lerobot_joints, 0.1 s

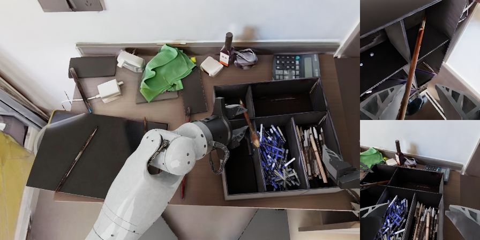R joints -119 -78 124 -134 0 49 48, 356 -295 236, 77 24 -59, 29 -96 -1, 79. L joints 80 -82 -58 -94 -135 -8 45, 451 -105 143, 50 -68 -54, 78 8 62, 39. Camera 170 -3 843, 37 8 -93, 4 -100 -7
{"right_j1.pos": -118.8, "right_j2.pos": -78.3, "right_j3.pos": 123.6, "right_j4.pos": -134.3, "right_j5.pos": -0.5, "right_j6.pos": 49.1, "right_j7.pos": 48.1, "right_grip.pos": 100, "left_j1.pos": 80.0, "left_j2.pos": -81.8, "left_j3.pos": -57.8, "left_j4.pos": -93.9, "left_j5.pos": -134.8, "left_j6.pos": -8.3, "left_j7.pos": 45.2, "left_grip.pos": 50}

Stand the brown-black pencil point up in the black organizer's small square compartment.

{"right_j1.pos": -118.8, "right_j2.pos": -78.3, "right_j3.pos": 123.6, "right_j4.pos": -134.3, "right_j5.pos": -0.5, "right_j6.pos": 49.1, "right_j7.pos": 48.1, "right_grip.pos": 100, "left_j1.pos": 82.0, "left_j2.pos": -76.6, "left_j3.pos": -58.7, "left_j4.pos": -101.7, "left_j5.pos": -132.9, "left_j6.pos": -10.3, "left_j7.pos": 48.7, "left_grip.pos": 51}
